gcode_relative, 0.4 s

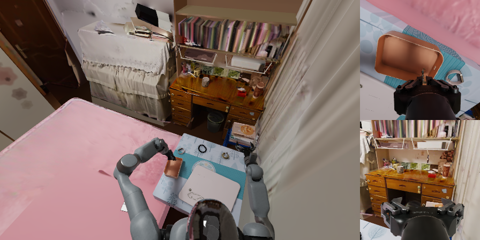R 654 -394 281, 97 -9 -24, -9 -100 0, 102. L 592 164 78, 5 -41 -91, 99 11 0, 11. Camera -46 66 1332, 66 4 -75, 2 -100 -3

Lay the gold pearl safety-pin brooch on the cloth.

T2 G91 G1 X-64.4 Y-38.7 Z13.0 A0.2 B0.0 C-4.9 S0.0
